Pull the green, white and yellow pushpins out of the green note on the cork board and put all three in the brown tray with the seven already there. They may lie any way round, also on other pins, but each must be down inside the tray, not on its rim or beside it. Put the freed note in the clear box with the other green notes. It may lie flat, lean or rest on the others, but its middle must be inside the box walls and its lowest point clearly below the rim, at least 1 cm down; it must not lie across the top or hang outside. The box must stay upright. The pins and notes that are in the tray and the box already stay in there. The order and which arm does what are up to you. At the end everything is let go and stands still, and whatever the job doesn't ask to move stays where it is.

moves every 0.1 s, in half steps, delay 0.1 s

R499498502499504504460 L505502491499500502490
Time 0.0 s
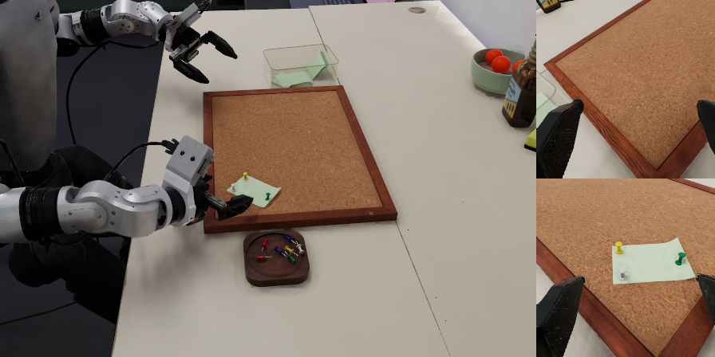C540 R486626394561535571577497436082e410605359 L477614469579537452442520421082e395604488

R501498504496510505460 L509504480498500506490
R501494511491524514460 L525514445497496516494
R501490515486536523472 L537520415497496522500
R499494523484546530484 L547532385498496531500
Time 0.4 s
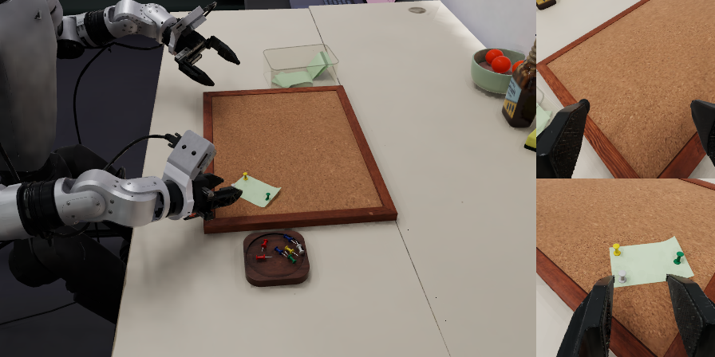C540 R486625394564538567573498432038e409606359 L479614466579539452442517420073e397605487

R498500527482550534494 L548542373501494536500
R492510523484542530500 L547552372501494536500
R489516515484534528500 L543562384503494535500
R489516507489522520500 L528570429504496527500
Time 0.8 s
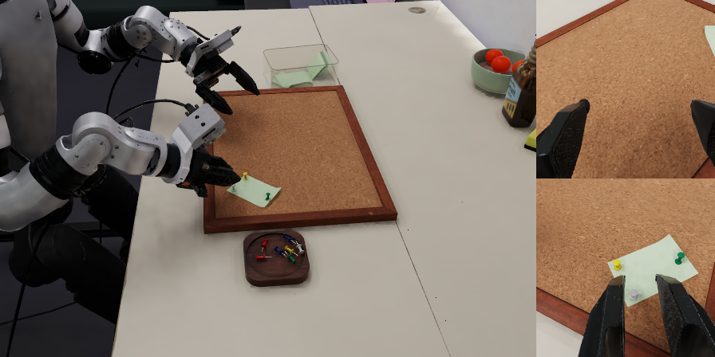C540 R487624398572556541549501413022e416609368 L490618441572550451443502418073e416608475

R492512504492512512500 L514574465505498516500
R496508499494506506500 L506552494504498506500
L505524491
L502512494
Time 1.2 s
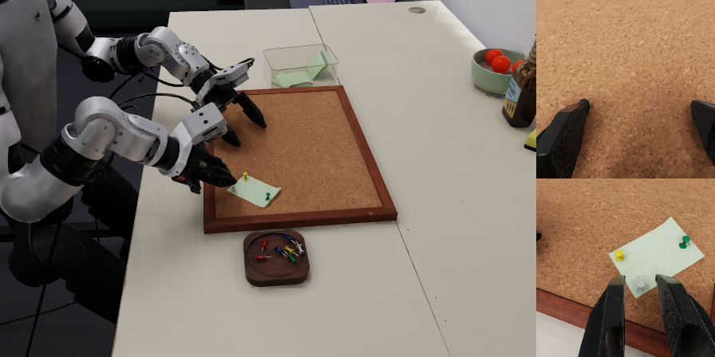C540 R486626399571562533542501409022e419610373 L493630434567558453445497417073e420608469

L499514496
L497516497
L491522501
L487524502
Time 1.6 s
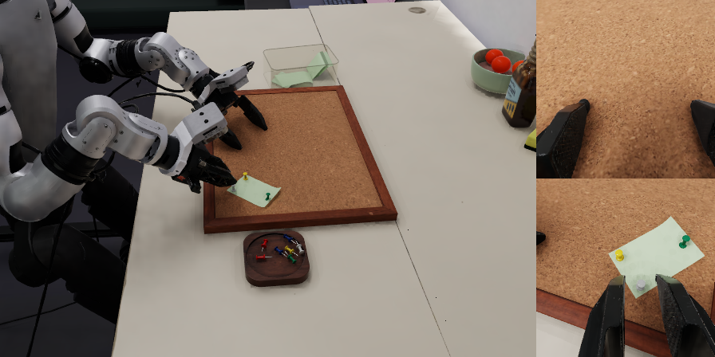C540 R486626399571563533542501409022e419610373 L493631434569555453445498417073e419609469

Re499496489 L486526504504502506500
Re499496489 L487526506506500508500
R498500506 L488524504506500508500
R498500506 L488526504506500508500
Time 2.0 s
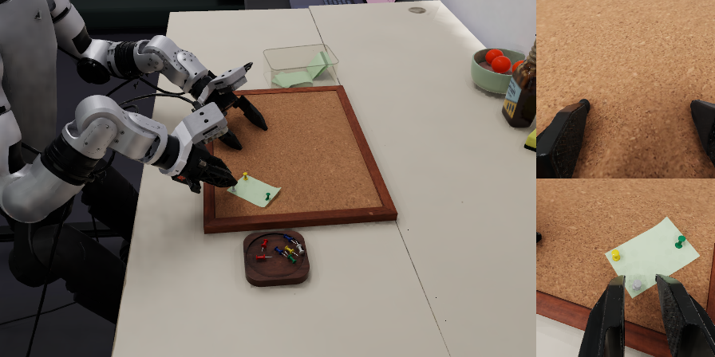C540 R486626399571563531541499409022e419610372 L493631434570553452445498417073e418609469

L488524504506500508500
L488524504508500509500
L488524504508500509500
L488526504508500509500
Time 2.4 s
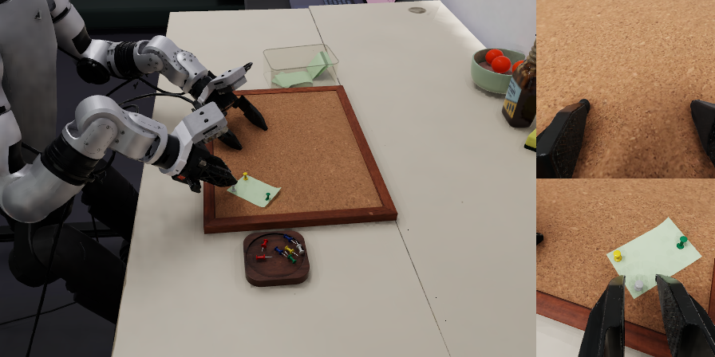C540 R486626399571563532541500409022e419610372 L493631434570553452445498417073e418609469

L486524504505502510500
L486524504505502510500
L488524504508500509500
L488524504508500509500
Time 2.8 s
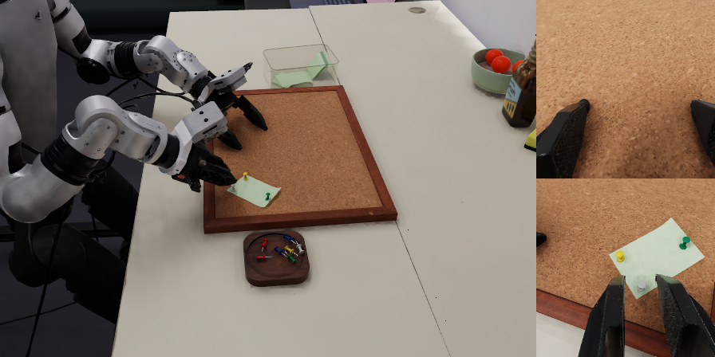C540 R486626399571563533542500409022e419610372 L493631434570553452444498417073e418609469

R504510499 L488524504508500509500
R506518500 L488524504505500510500
R508524501 L488524504505500510500
R508524501 L488524504505500510500
R507518498 L488526504507500511500
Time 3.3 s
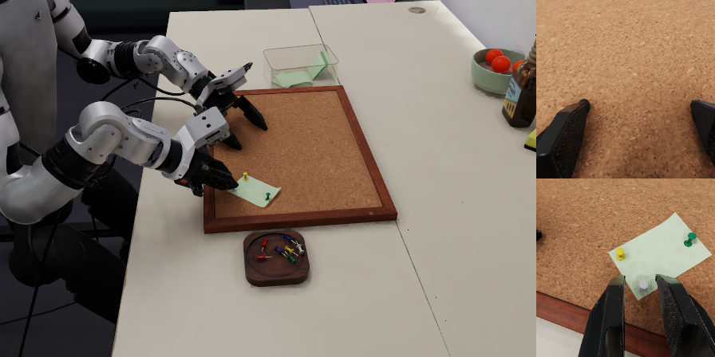C540 R486628400570563533542501409022e418610371 L493631434570553452444499417073e418609469

R505512497 L486526504508500509500
R503506497499500497477 L486526504506500508500
R503502497499500497477 L488524504506500508500
R503500497498500499490 L486524504505500510500
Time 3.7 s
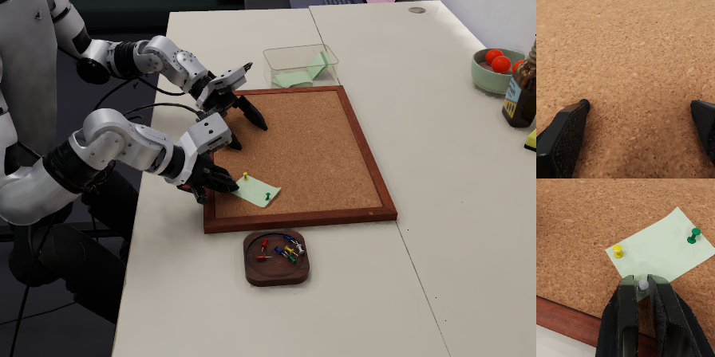C540 R487631400571562533542501409008e417610371 L493631434570553452444499417073e418609469

R501500498498500499495 L488526504507500511500
R501500498498500499495 L488524504507500511500
R501500498498500499495 L486526504507500511500
R501488498 L486524504505500510500
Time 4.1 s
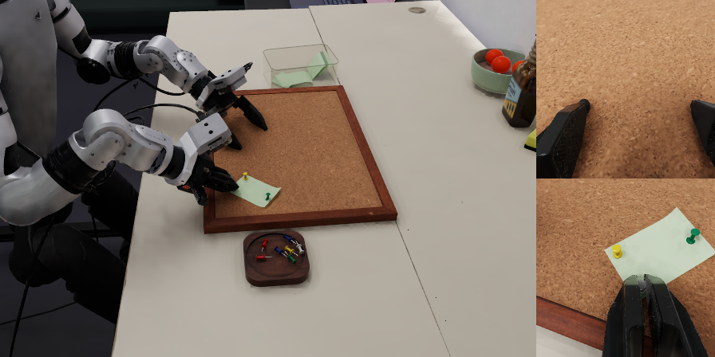C540 R487631400571562533542501409005e417610371 L493631434570553452444499417073e418609469

R501476498 L486524504505500510500
R501462498 L486524504505500510500
R501454498 L486526504506500508500
R502464488501508503495 L486526504506500508500
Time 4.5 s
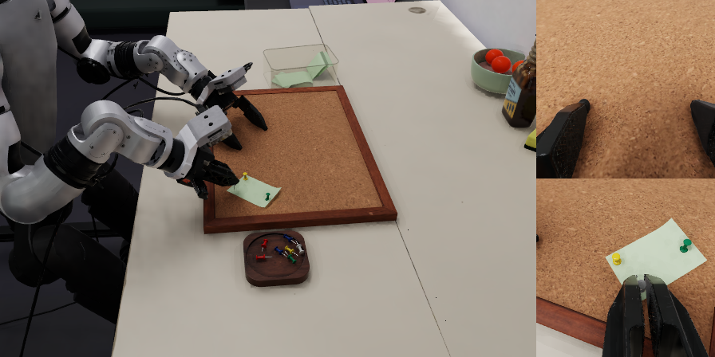C540 R487626399571562533542499409005e420609371 L493631434570553452444498417073e418609469

R502476473501514504495 L488524504506500508500
R511486434501534509495 L488526504507500511500
R519488403498550512495 L488524504507500511500
R524496382501562517495 L488524504507500511500
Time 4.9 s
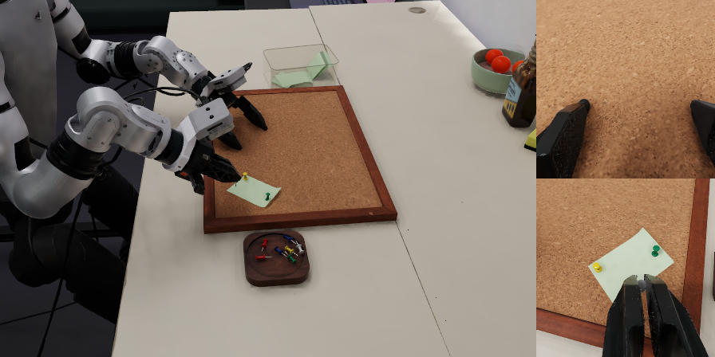C540 R489621392574564522529499404005e424608372 L493631434570553452444499417073e418609469

R521500379502562520495 L486524504505500510500
R518504394503556516495 L486524504505500510500
R516506408502548513495 L488524504506500508500
R509506442501530509495 L486526504505500510500
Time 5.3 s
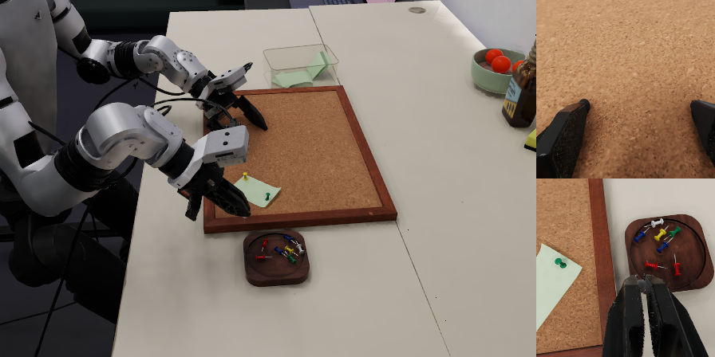C540 R493621373571570498497499400005e428605370 L493631434570553452444498417073e418609469

R505504466501518504495 L486524504506500508500
R502500482499508502495e497492482 L488524504505500510500
R503496491e497494482 L486524504505500510500
R503498503 L488526504507500511500
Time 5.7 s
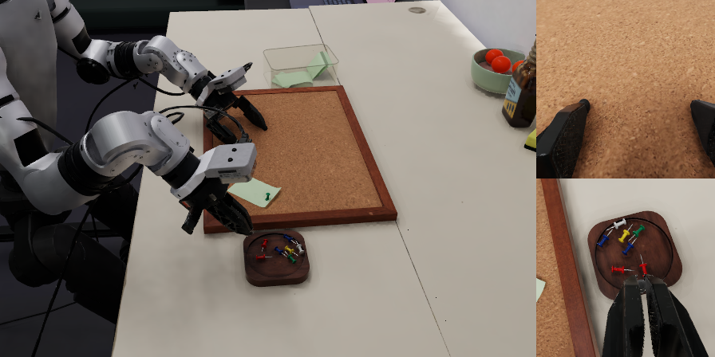C540 R493622364567573487482498402005e430603369 L493631434570553452444499417073e418609469

R503500509 L488526504508500509500
R503498505 L486526504505500510500
L488524504506500508500
L488524504505500510500
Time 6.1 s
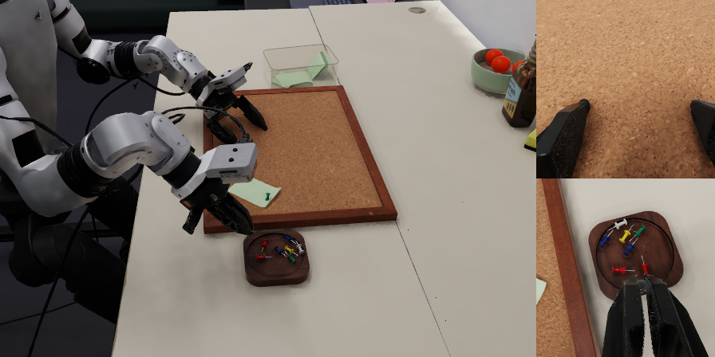C540 R494622365567573488483499401005e429603368 L493631434570553452444498417073e418609469

L488524504505500510500
L488526504505500510500
R513502500500500500508 L488526504508500509500
R522506499 L488526504508500509500
R534512494 L488524504506500508500
R539518490e508478475 L488524504505500510500
R533522490e503482478 L488524504505500510500
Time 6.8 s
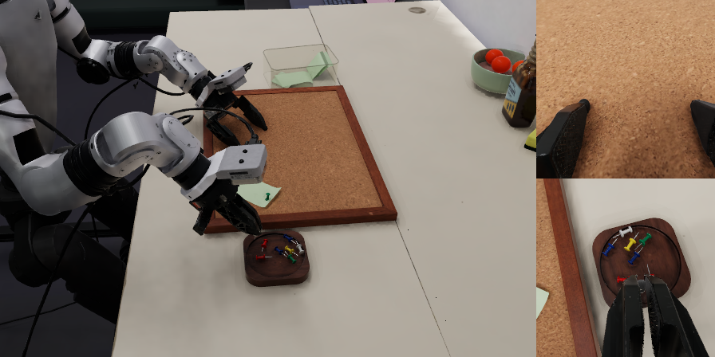C540 R497623366567573489484500401006e431601366 L493631434570553452444498417073e418609469

R523526493 L488526504507500511500
R515522501 L488526504508500509500
R509516492 L488526504508500509500
R503508491 L488524504506500508500
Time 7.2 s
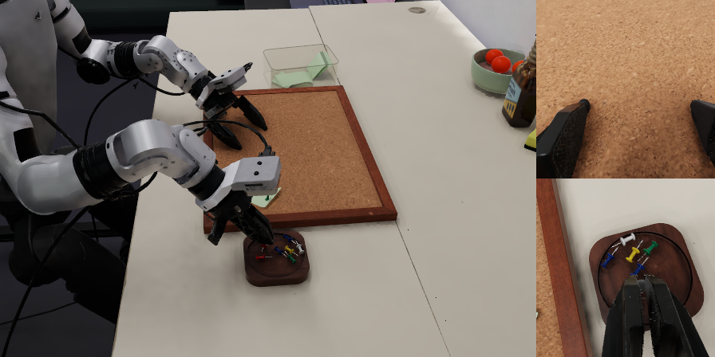C540 R501628366567574489484500401006e431599364 L493631434570553452444499417073e418609469

R501504490 L488524504505500510500
R501498490497502497516 L488524504505500510500
R503498491497502497516 L488526504505500510500
R503496492497502497511 L486526504505500510500
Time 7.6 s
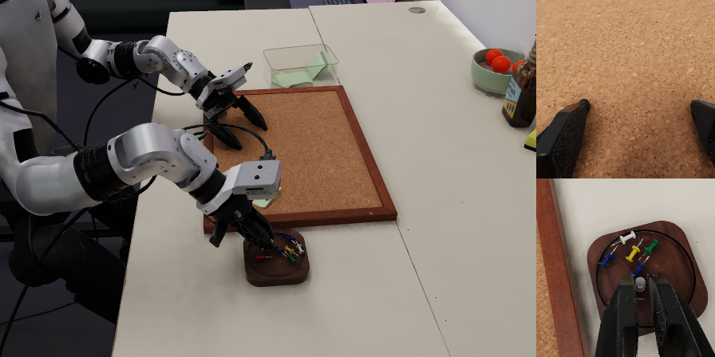C540 R501629365567574489484500401015e431599364 L493631434570553452444499417073e418609469

R503496492 L488526504507500511500
R501496492 L488526504507500511500
R503496492 L488526504505500510500
R503494492 L488524504506500508500
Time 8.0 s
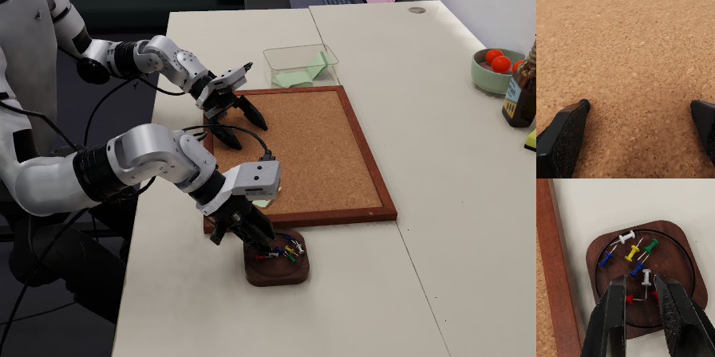C540 R501629365567573489484500401021e430599364 L493631434570553452444499417073e418609469

R503484492 L488524504506500508500
R503474492 L486526504505500510500
R499470504499496497500 L488524504505500510500
R497472516501490496500 L488524504505500510500
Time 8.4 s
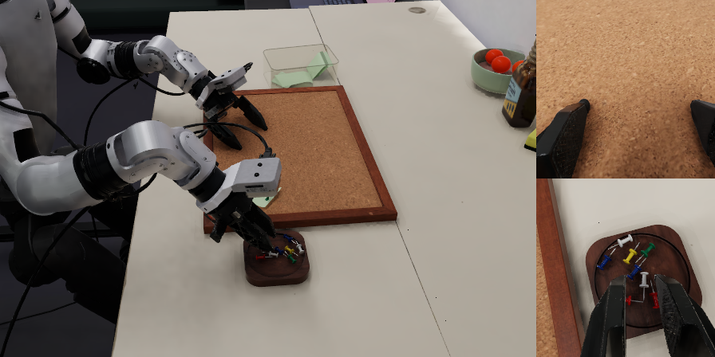C540 R501627365567573488484499401021e431599364 L493631434570553452444499417073e418609469

R487476551502470494500 L486526504505500510500
R478478579501456490500 L486526504508500509500
R469486612502438488500 L488524504508500509500
R465490632503428486500 L488524504505500510500
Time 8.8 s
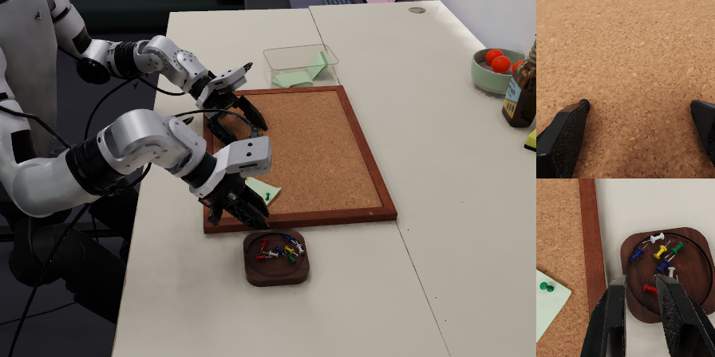C540 R499624372570571498497500400021e430599363 L493631434570553452444499417073e418609469

R465494632503428484500 L486526504505500510500
R466500628503432484500 L488526504505500510500
R473508601503446486500 L488524504505500510500
R479512577501458490500 L488526504505500510500
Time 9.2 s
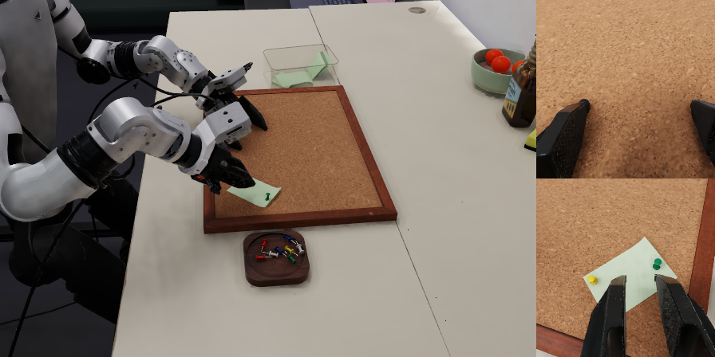C540 R492624398568566534543502410021e427599361 L493631434570553452444499417073e418609469

R490508543501476492500 L488526504508500509500
R498506520500486494500 L486526504508500509500
R505498504500496494500 L488524504505500510500
R508496496 L488524504505500510500
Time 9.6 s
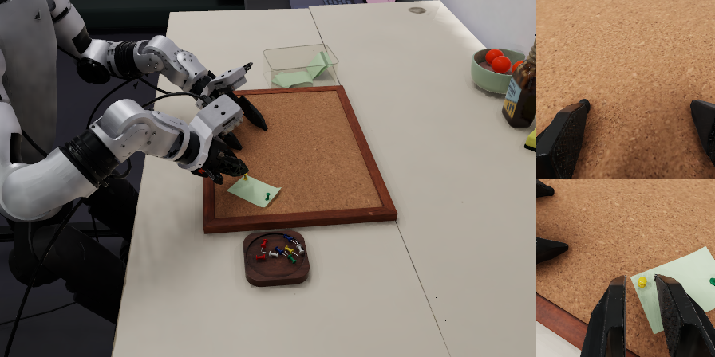C540 R490626407563563545557501418021e427599360 L493631434570553452444499417073e418609469

R506496494 L486526504505500510500
R506496494 L488526504506500508500
R506496494 L488524504508500509500
R506496494 L488524504507500511500
R506496494 L488526504507500511500
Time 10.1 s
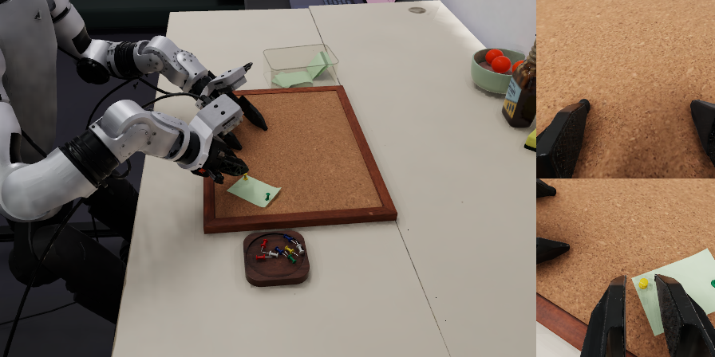C540 R490626407563563545558501418021e427599360 L493631434570553452444499417073e418609469

R506496494 L486524504505500510500
R506496494 L486524504506500508500
R506496494 L488524504506500508500
R506496494 L488524504505500510500
